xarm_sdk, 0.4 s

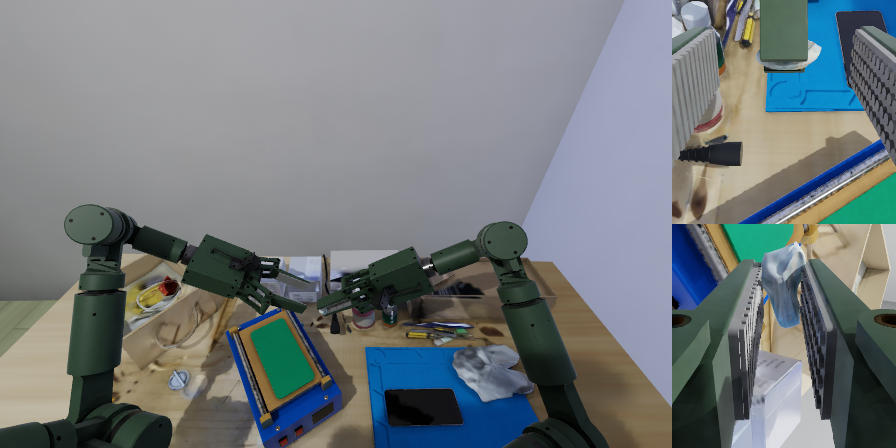R 502 21 199, 0 87 -50, 0 50 87, 15. L 502 74 233, 0 -87 -50, -100 0 -1, 51. Base. Camera 108 -1 696, 81 0 -59, 0 -100 -1
right.set_servo_cartesian([501.8, 21.3, 199.4, 119.9, 0.1, 179.9])
right.set_gripper_position(146)
left.set_servo_cartesian([501.5, 74.3, 233.1, -179.4, -60.0, -90.7])
left.set_gripper_position(505)
base.move(0.0, 0.0, 0.0)

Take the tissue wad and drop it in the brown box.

right.set_servo_cartesian([501.8, 21.3, 199.4, 119.9, 0.0, 179.8])
right.set_gripper_position(103)
left.set_servo_cartesian([500.9, 44.5, 205.4, -179.1, -60.1, -91.0])
left.set_gripper_position(523)
